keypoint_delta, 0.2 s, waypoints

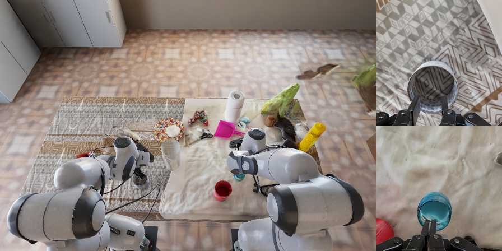R 268 1145 506, 0 100 0, 96 0 27, 4. L -287 1152 476, -1 100 0, 71 0 -70, 31. Camera 1253, -1 82 57, 100 2 0

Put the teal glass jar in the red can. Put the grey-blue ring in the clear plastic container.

R500500500504500501496500499 L500502500497499503503499496
